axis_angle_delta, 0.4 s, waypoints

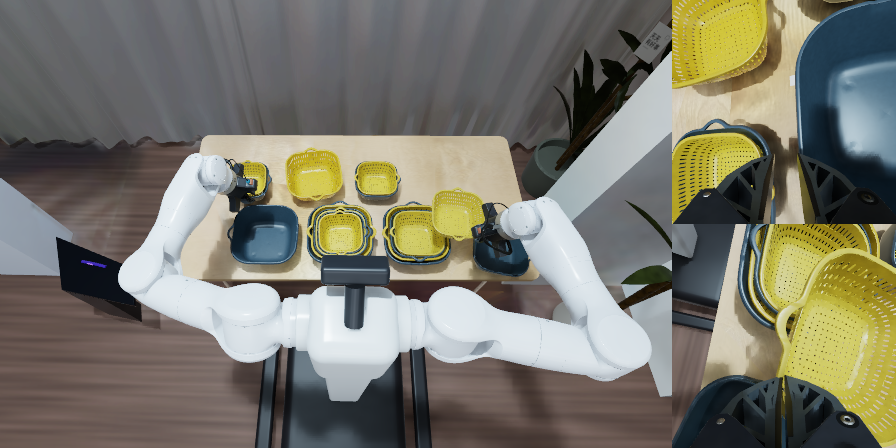R 328 -379 180, 25 23 -94, 94 19 29, 2. L 483 312 132, 25 -31 -92, -96 4 -28, 17. Camera -193 31 1240, 46 0 -89, 1 -100 0

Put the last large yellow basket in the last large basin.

right position: -6.8 -13.1 -1.3; rotation: 0.04 -0.07 -1.00 5.3; gripper: 0.0
left position: 2.6 -11.5 -1.3; rotation: -0.43 -0.02 -0.90 6.9; gripper: 1.8
